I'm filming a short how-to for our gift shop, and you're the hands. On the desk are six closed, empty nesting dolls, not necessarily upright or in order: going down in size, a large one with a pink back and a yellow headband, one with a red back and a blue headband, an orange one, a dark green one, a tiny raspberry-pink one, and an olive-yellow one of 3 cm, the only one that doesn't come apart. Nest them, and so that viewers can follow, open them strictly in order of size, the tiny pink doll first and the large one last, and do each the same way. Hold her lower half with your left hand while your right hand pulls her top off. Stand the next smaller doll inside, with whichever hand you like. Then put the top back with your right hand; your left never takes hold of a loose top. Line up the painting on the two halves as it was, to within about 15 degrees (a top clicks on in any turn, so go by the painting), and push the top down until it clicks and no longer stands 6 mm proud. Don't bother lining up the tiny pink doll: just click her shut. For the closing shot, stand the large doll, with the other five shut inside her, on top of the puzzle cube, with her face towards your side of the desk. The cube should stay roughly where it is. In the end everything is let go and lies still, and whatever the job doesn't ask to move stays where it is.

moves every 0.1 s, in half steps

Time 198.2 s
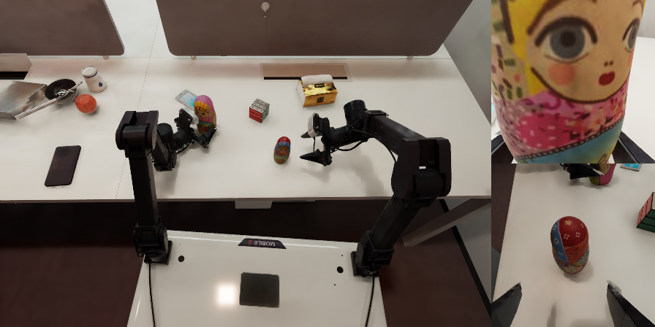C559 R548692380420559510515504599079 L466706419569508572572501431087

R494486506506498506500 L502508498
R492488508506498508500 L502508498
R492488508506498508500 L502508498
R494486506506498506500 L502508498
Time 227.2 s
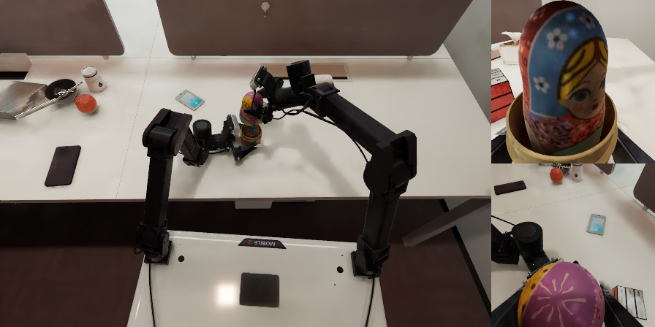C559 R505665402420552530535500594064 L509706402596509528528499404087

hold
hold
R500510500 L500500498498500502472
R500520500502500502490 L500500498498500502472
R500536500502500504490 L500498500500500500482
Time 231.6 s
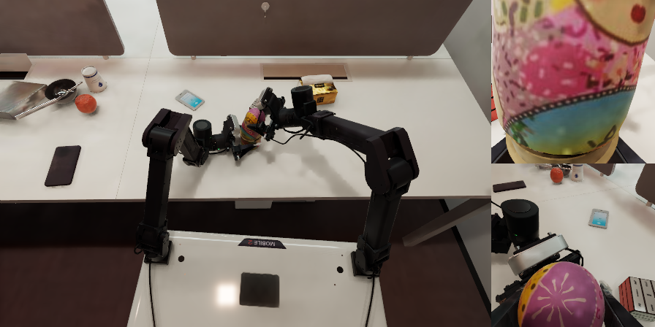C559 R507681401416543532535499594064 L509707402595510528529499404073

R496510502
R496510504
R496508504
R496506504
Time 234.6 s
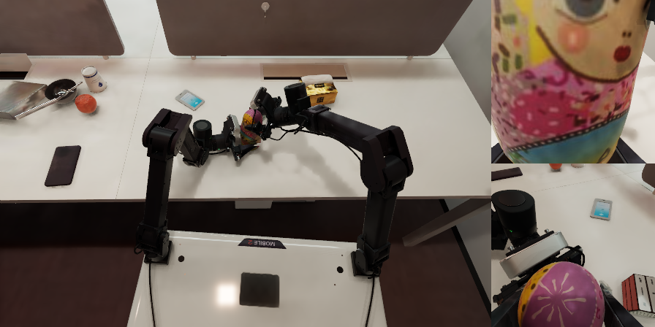C559 R505683401420551530536501593064 L509707401596510528528499404073

R500502502
hold
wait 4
R500522500
R500546498
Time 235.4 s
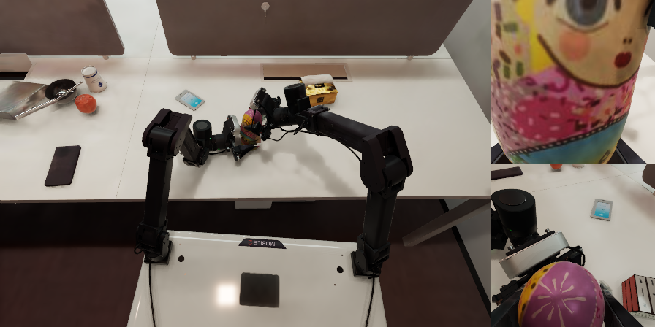C559 R505684401419550531535499594064 L509707401596510528528499404073

R502556498
R504568498496502494490
R506566496494502490490
R508558494491504488490
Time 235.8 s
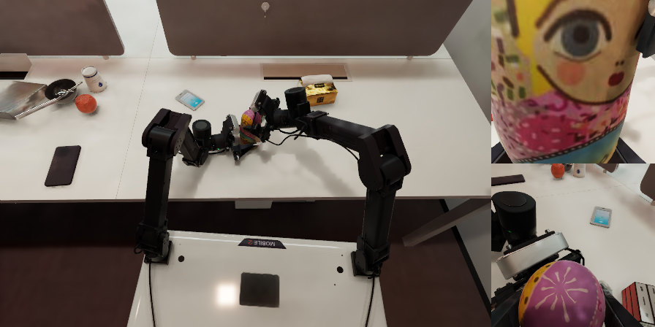C559 R504685402416545531534497594064 L509707402595510529529499404073

R510558492489504486490 L504500498
R512558491489504486490 L504500498
R512524491489504486490 L504500496
R512490491489504486490 L504500496
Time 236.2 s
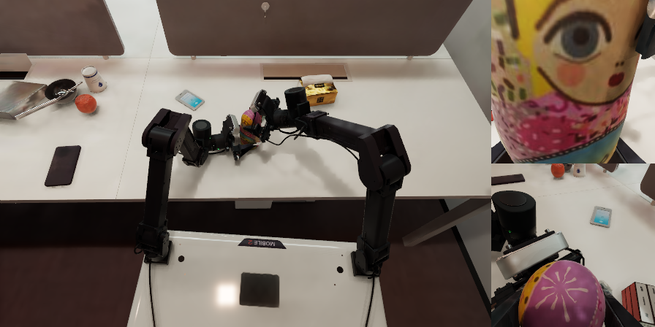C559 R504685402417546531534497594064 L509707402595510529529499404073

R512496491489504486490 L504500498
R508498494492502492490
R502498496 L496500504
R502498496 L496500504
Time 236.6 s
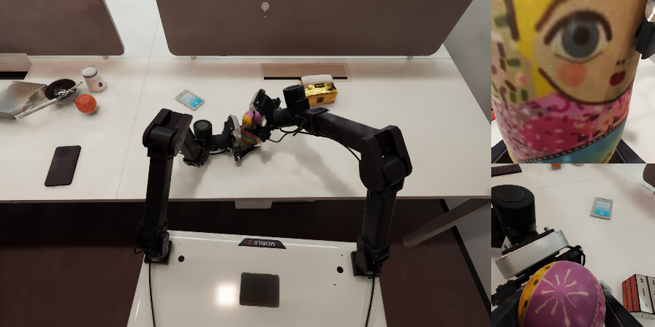C559 R505685401420551531535499594064 L510707401596510527527498404073

R502498496 L496500504
R502498496 L496500506
R500498496 L496500506
R500498496 L496500506
L494500506
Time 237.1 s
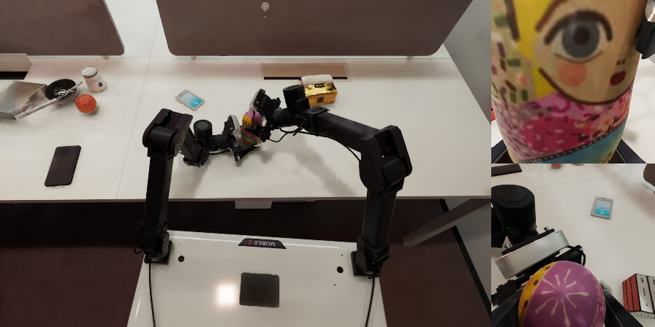C559 R505685401420552530535499594064 L510707401596510527527498404073

L494500506
L494500506
L496500506
L494500506
L494500506
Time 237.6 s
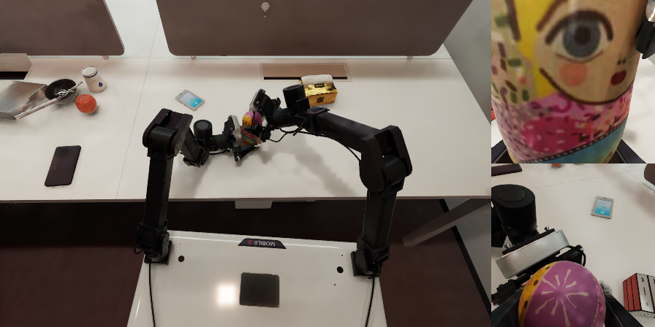C559 R505685401420552530535499594064 L510707401596509526527498404073

R500498498500500500525 L494500508
R500498500500500502525 L494500508
R500498502502500502517 L494500508
L494500508
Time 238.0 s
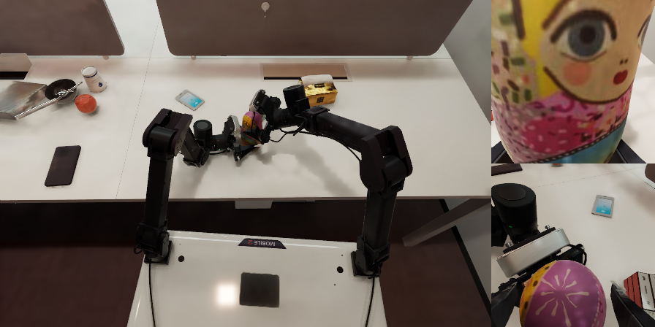C559 R505685400420553530535500594087 L510707401596509526527499404073

L494500508
R498496502 L494500508
R498496502 L496500506
R498496502 L498500504
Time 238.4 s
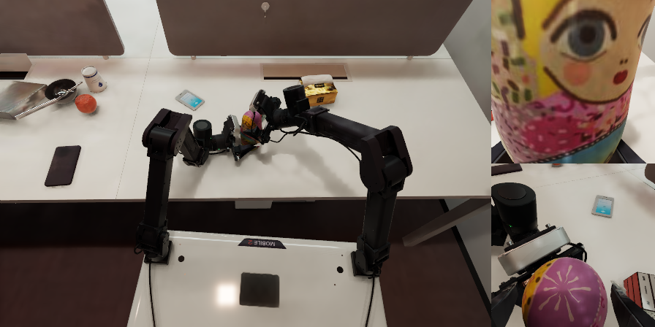C559 R505685400420552530535500594087 L509707401596510527527499404073

R498496502
R514484495
R530474491
R555454481
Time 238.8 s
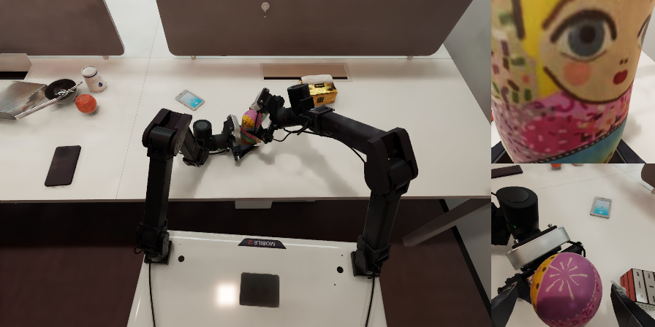C559 R508683399420552531536500593087 L509707401596510528528499404073

R571444473
R584452464500500500500 L500478500
R586468462500502502500 L500458500
R576498464500504502500 L502420504
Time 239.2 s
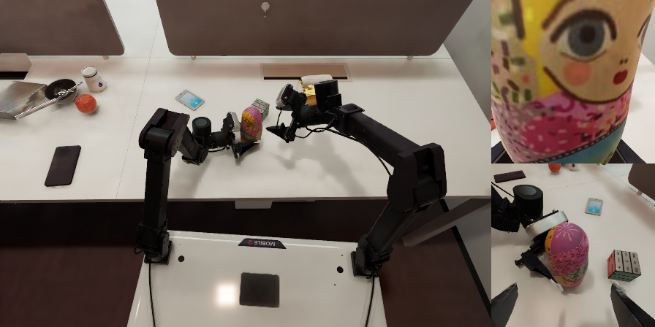C559 R525673393420551533538499592087 L509701402595509529529500404073

R565516469502506502500 L502400506
R541520480504506502500 L507408530498482500490
R524512491504504504500 L515426553496464500490
R508502500504502504500 L520456577494450500490
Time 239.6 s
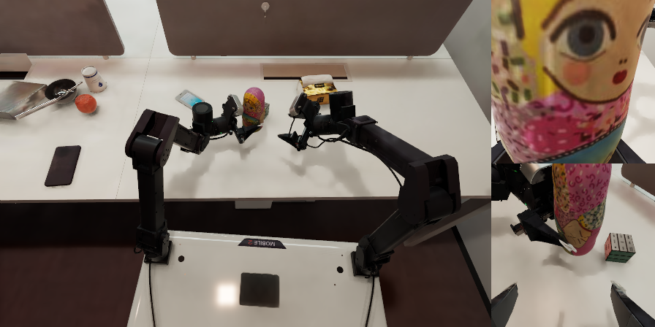C559 R533676389422550537542499591087 L510686407592509538538501408073

L520468591496446500490
L519476597498442500490
L517484597498442498490
L514496591498440498490
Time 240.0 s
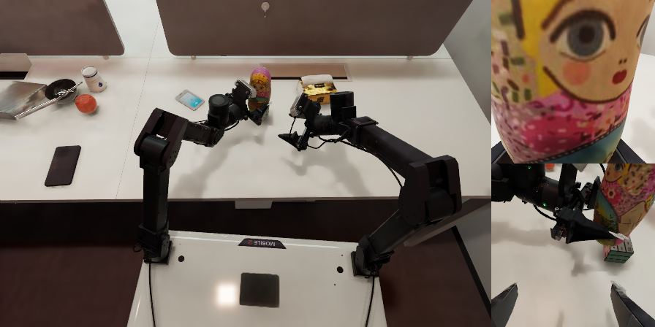C559 R533676389421549537542498591087 L515681426570510571571501430073

L512498586498436498490
L509510562498442500490
L502522540500450500490
L497530520500470500490
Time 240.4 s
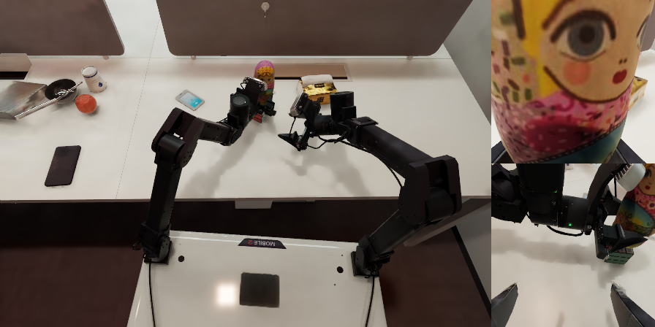C559 R533675389421549537542498591087 L516685436543512589590502456073

L496526510502486498490
L498502506504496496490
L500490504506498496490
L502486504506498496490
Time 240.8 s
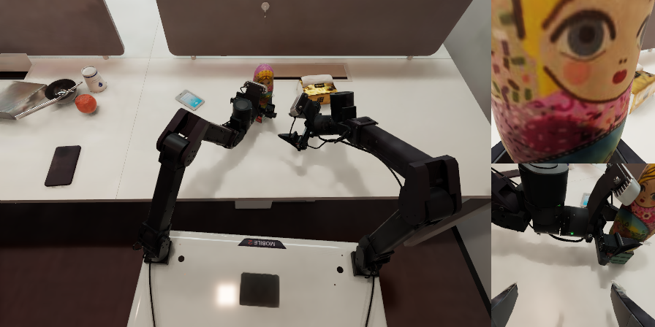C559 R533675389421549537542498591087 L516688436540513591592502460073

L502488504
L502490502
L504490502
L504490502
L504490502
L504490502
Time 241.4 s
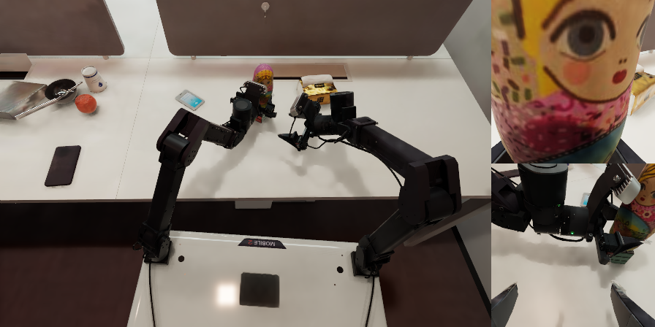C559 R533675389421549537542498591087 L516688436539512591592502460073

L504490502
L504492502
L502494500
hold
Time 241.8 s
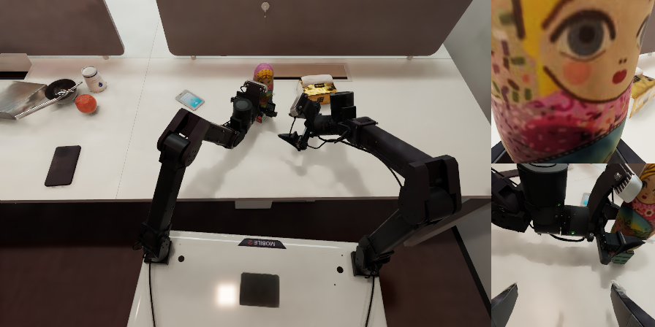C559 R533676389421549537542498591087 L516687437539510591592501460073

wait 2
L500504500
L498508500
L498518500
L498526500
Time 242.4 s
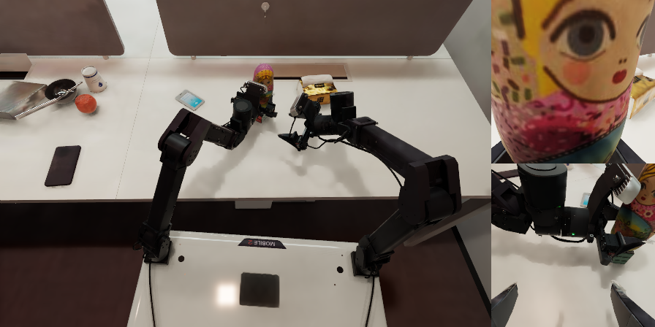C559 R533676389421549537542498591087 L516688437539509591592501460073

L496528500
L496524500
L496516500
L498512500
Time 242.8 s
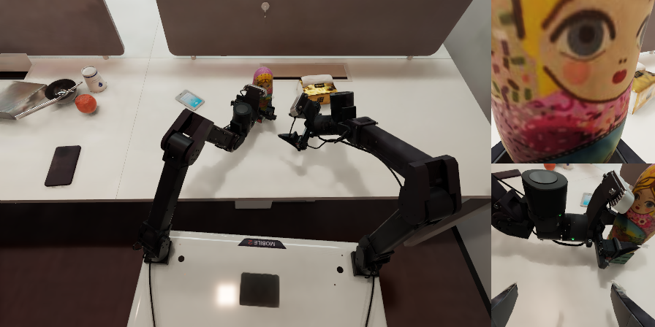C559 R533676389421549537542498591087 L516691437539510592592501461073

L498510500
L498506500
L498504500
L498504500
L498504500
L498504500
L498504500
L498504498
hold
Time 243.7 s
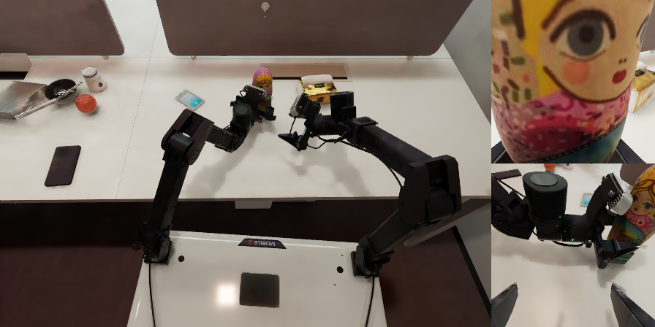C559 R533676389421549537542498591087 L516692437539510592592501461073

hold
hold
hold
L500500500498500500516
L500500500498500500516
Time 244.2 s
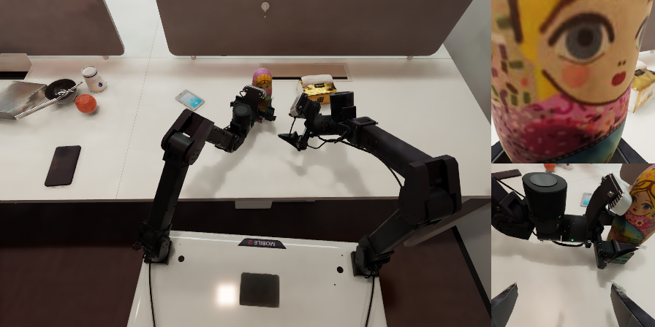C559 R533676389421549537542498591087 L516692437539510592592501461081

L500500500498502500512
hold
L502504500
L502504500
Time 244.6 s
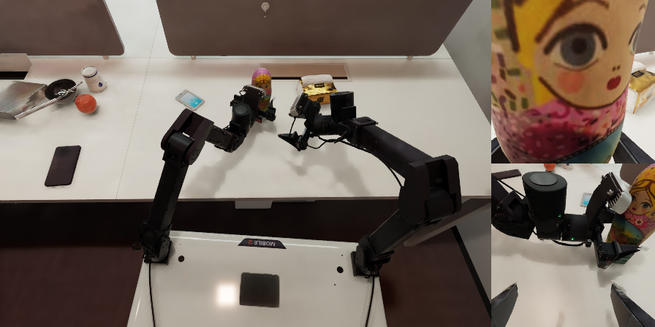C559 R533676389421549537542498591087 L516692437539509591592501460087

L502504500
L502506498
L502506498
L493500480
L486494463
L475482435
L466476418
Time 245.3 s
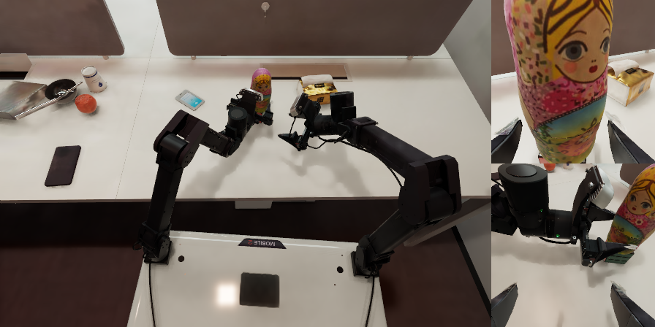C559 R533676389421549537542498591087 L512689428540510591591501459087

L466476422
L469480433
L478494451
L484504467
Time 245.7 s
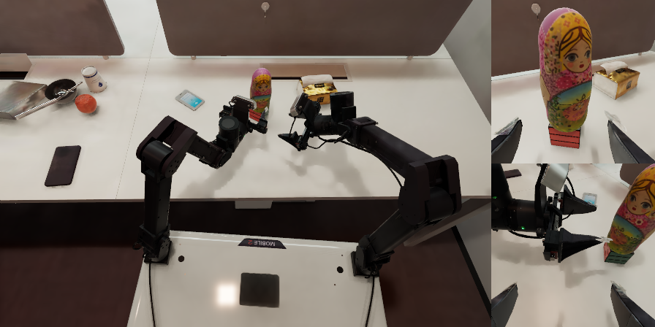C559 R533676389421549537542498591087 L507684417541509591591500459087

L493508484
L496508492
L498508496
L498510498
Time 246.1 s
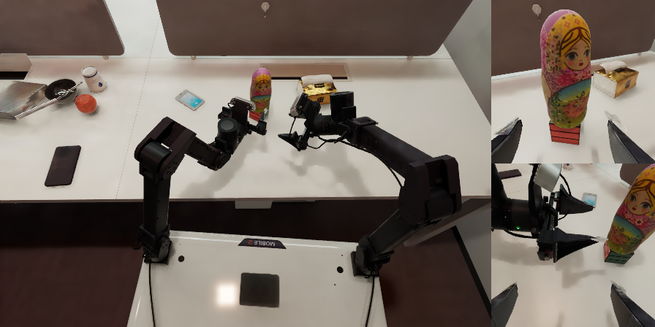C559 R533676389421549537542498591087 L507684416540509591591500459087

L498510498
L498510498
L500510498
L498510498
L498510498
L498510498
L498510498
L498510498
L500510498
L500508498
L500506498
L500506500
